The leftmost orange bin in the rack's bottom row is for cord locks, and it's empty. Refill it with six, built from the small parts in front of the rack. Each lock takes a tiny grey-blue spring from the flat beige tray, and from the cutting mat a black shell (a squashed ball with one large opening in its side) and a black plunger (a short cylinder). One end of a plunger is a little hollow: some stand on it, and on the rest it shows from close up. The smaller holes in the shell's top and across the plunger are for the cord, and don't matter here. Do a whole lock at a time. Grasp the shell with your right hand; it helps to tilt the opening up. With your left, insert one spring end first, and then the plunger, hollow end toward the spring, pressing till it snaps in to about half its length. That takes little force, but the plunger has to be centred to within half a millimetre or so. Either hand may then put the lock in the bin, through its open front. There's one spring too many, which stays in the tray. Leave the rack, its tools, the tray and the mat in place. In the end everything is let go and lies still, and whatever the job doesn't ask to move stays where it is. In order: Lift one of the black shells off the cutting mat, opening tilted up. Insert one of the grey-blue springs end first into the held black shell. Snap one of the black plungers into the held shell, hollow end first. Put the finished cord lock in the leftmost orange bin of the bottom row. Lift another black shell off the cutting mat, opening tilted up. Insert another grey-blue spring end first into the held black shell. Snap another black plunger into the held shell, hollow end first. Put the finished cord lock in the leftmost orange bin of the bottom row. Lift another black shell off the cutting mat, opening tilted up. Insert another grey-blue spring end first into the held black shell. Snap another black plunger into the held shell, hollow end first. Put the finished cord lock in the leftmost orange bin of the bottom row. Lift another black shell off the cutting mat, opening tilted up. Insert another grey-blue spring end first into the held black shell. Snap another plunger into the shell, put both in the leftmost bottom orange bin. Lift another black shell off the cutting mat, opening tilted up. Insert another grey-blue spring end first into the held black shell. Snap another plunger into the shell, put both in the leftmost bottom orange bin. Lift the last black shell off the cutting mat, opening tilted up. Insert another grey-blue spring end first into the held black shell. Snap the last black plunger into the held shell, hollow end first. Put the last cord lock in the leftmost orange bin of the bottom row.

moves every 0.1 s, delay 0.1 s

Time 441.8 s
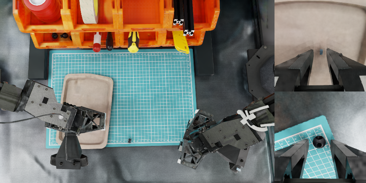C579 R544699252500600500463500407028 L465697265499600500400499504015

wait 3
L500502499
L500504499
L500505499
L500505500
L500503500
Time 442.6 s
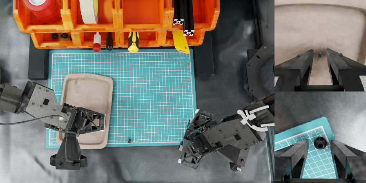C579 R544699253500600501463500407028 L465698265498600501400498505015

L500503500
R500500500500500500480 L500503500500499500485
R500500500500500500480 L500503500500499500485
R500500500500500500490 L498503501500499501494
R500500500500500500495 L498503501
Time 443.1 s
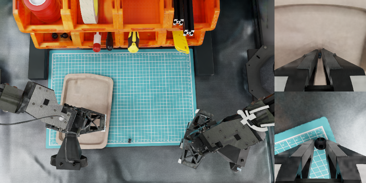C579 R544699253500600501463501407013 L466698265500600501400499505002

R500500500500500500495 L498503501
R500500500500500500495 L498502500
L498499500
L498496500
R500488500 L499485500497496494498
R500475500 L501475500495492486498
R499476499500523501490 L508472500493489481498
R495483496499546503490 L512475502492487480498
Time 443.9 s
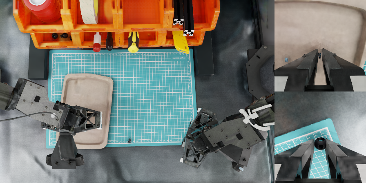C579 R546697254503600502463503407013 L464696265503600499400503501002

R494490496499559504490 L515481504491486481498
R493491496499561504490 L518484507491485481498
R492491496499561504490 L519485509491484482498
R493491496499561504490 L519485509490484482498
R492491495499561504490 L520485508489484482498
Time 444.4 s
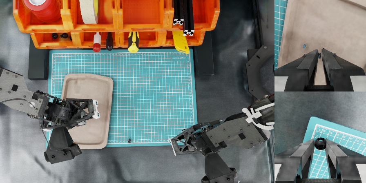C579 R546695254503600503402504478013 L469690266532594491407529476002

R492491495499560504490 L520485509489484483498
R488490498493543508490 L520485508489485483498
R484491501489525512490 L521484507488485483498
R481490505487517515490 L521484506488486483498
R480490508486517515490 L521483506487487482498
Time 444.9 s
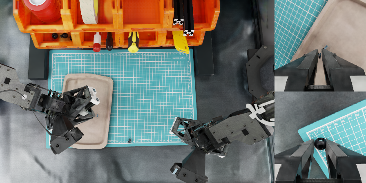C579 R544694254496600496411498545013 L476687269555583487424542450002

R480490509486517516490 L520483505487488482498
R480490509487517516490 L521484506486487483498
R479490509487517516490 L520486507485485484498
R479490510488517516490 L520487507484485485498
R479489511488517517490 L520488508484487485498
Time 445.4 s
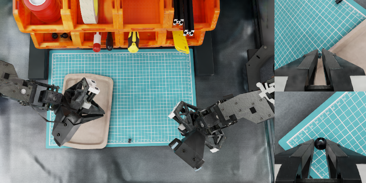C579 R538693257473595482424491565013 L484682270575564483445545429002

R479489511488517517490 L520487509484488485498
R479489511489516517490 L520487512484489485498
R478489513489517517490 L519487514484489485498
R477488513489516518490 L518488516484489485498
R477488513489515518490 L518488517484490485498
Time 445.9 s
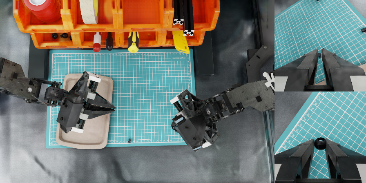C579 R531691261449583477444489582013 L491679273589543485468534412002

R477489515490516518490 L518487517484491485498
R478490515490517517490 L518486518483491484498
R478492517490516517490 L520487513483493483498
R478493517491516517490 L523488509483495482498
R477493518492516518490 L526489505483497482498
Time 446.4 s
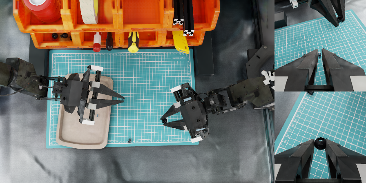C579 R523687266426564479466491594013 L498677279597521489486515402002

R478493518492515518490 L526491503483498482498
R478492518493514519490 L518491502489499487498
R479492518494514520490 L510490502495499492498
R479492518495514521490 L506490503498499495498
R480491515496512521490 L505491503499499496498
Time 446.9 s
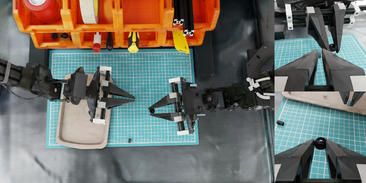C579 R514685273409540492489495599013 L504677279599505489489500401002

R485491508497507515490 L504491502499500497498
R486490507498506514490 L504491502499500497498
R486491507498506514490 L503493502
R486490507498507515490 L502494502
R489491504498505511490 L501496501
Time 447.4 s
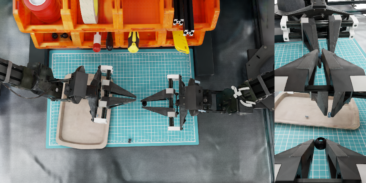C579 R509684278403522502501496600013 L505676280599503490490499401002

R491492503498504510490 L500497500
R491492504498503511490 L500497501
R490492504499504512490 L500497500
R490491505499504512490 L500497500
R491492505498504511490 L500497500
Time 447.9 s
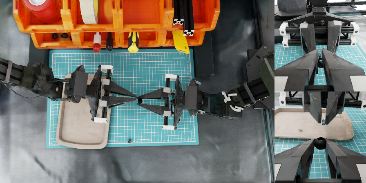C579 R506683279401509508508498600013 L505675280599502490490499401002

R494493504499502507490
R496494502499501505490
R497495502499501503490
R497495502499501503490
R497494502499501503490
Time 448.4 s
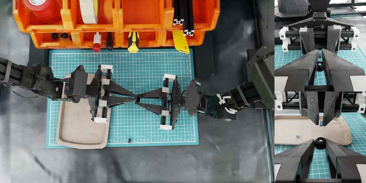C579 R504683280401502510510498599013 L505675280599501490490499401002

R498494502
R498496502
R498497501
R499498500
hold
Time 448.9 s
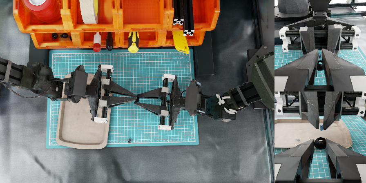C579 R504681280401500511511499599013 L505674280599501490490499401002

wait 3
L502503499
L504505499
L504505499
L502508498
L501510499
L500509499
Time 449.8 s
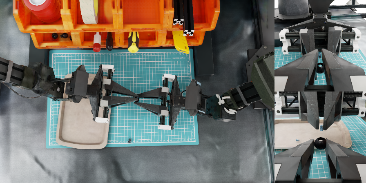C579 R504681280401500511511499599013 L506674280599500490490499401002

L500510499
L500511499
L500510499
L501508499
L501508499
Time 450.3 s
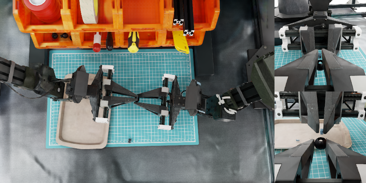C579 R504681280401500511511499599013 L506675280600500490490499400002

L500508499
L500505499
L500503499
L500502499
hold
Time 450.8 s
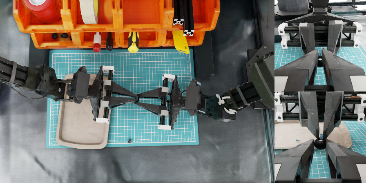C579 R504681280401500511511499599013 L506677280599501490490499400002

hold
hold
hold
L500500499500500500514
L500500500500500500508
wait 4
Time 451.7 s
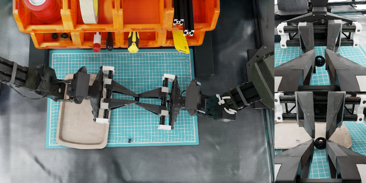C579 R504681280401500511511499599013 L506677280599501490490499401010

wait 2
L489495501497500505500
L478490502493500510500
R515499503 L480491498489500514500
R530500506 L488496494486499516500
R525500504 L493500494491500511500
R513499499 L496502493491500512500
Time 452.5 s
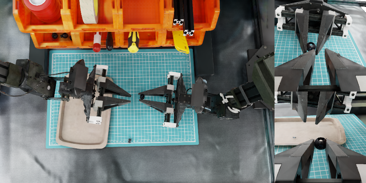C579 R508681282401499512512500599013 L501676279598517489492484402010

R506499498 L497504492489499515500
R504499499 L499503490487498517500
R504499499 L501502488486497517500
R502499498 L502501488486496517500
L503500488487496517500
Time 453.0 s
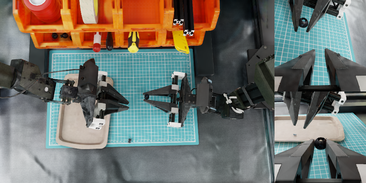C579 R511681282401499511511499599013 L500681275591539487502464407010

L503500488488495516500
L503500489488494517500
L503500488489493517500
L503499488489493517500
L503499488490492517500
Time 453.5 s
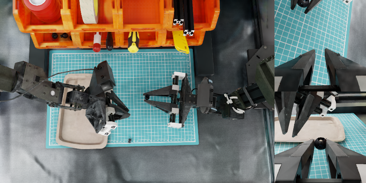C579 R511681282401499511511500599013 L500684270578561486523451416010

L503499488490491517500
L502500488491492517500
L502501492496493512500
L502503493499495513500
L502504491499494515504
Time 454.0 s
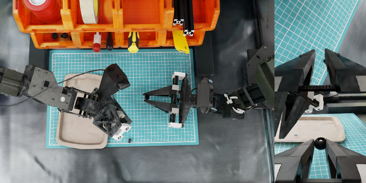C579 R511681282401499511511500599013 L500686265563576485548447430010

L502505490496491518500
L502505490496489519500
L501505489497488519500
L501504489498487519500
L501504489498487518500
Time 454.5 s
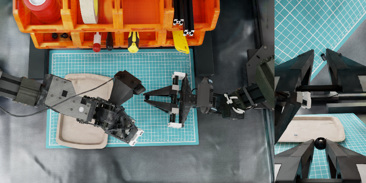C579 R511681282401499511511500599013 L501689261541591489571461442013

L501504489499487518500
L501504489500487518500
L501503490501488517500
L501501492502489514500
L501500493502490512500
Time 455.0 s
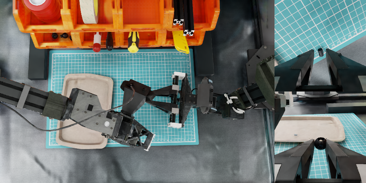C579 R511681282401499511511500599013 L501692256516598494589483459013

L501499494502491510500
L501500494503491511500
L501499494503491511500
L500497495502494507500
L500496498501497503500
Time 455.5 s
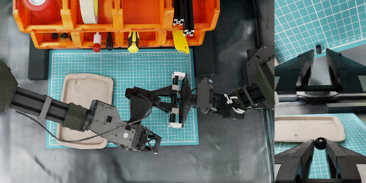C579 R511681282401499511511500599013 L501694253500600499596500471013

L501495500
L501494500
L501494500
L501495501
L501495500
